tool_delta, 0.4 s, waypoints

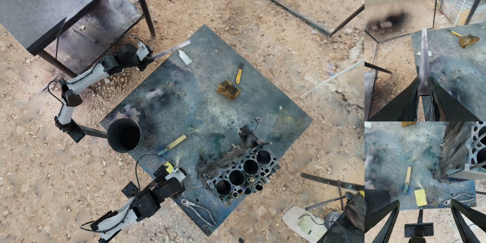R -39 934 -100, 35 88 33, 71 -1 -71, 98. L -175 1021 522, 68 60 43, 54 0 -84, 22. Camera 1249, 0 99 16, 100 0 0

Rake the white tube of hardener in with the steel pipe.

R500500500 L503492517502498498489
